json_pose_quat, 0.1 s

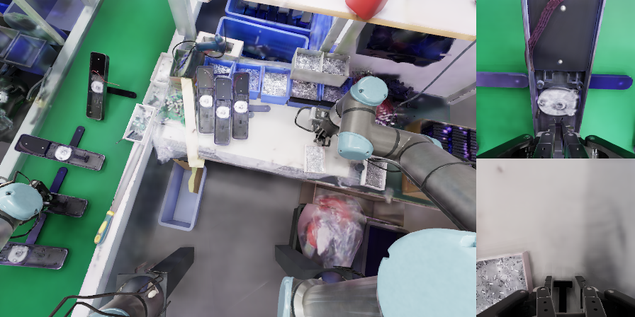R 549 -323 14, -1 0 -100, 97 -23 0, 33. L 309 597 56, -2 -9 -100, 97 -24 0, 10. Camera 283 8 746, 24 -3 -97, -2 -100 2
{"right": {"position": [0.549, -0.323, 0.014], "rotation": [0.000, 0.783, 0.622, -0.003], "gripper": 0.033}, "left": {"position": [0.309, 0.597, 0.056], "rotation": [0.027, 0.788, 0.614, -0.036], "gripper": 0.010}}

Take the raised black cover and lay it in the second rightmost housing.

{"right": {"position": [0.549, -0.323, 0.013], "rotation": [0.000, 0.783, 0.622, -0.004]}, "left": {"position": [0.310, 0.598, 0.055], "rotation": [0.028, 0.787, 0.615, -0.036], "gripper": 0.000}}
